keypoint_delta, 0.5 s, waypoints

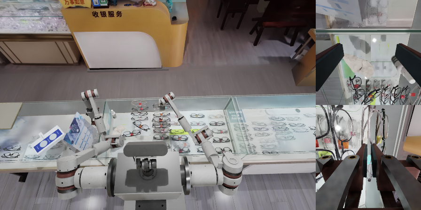R 16 1262 780, -3 91 42, -7 -42 91, 6. L -464 1199 625, -2 100 -2, -2 2 100, 78. Camera 1338, -1 84 54, 100 1 0

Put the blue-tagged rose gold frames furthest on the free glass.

R671502530495496508497500498 L500500500500500500500500500
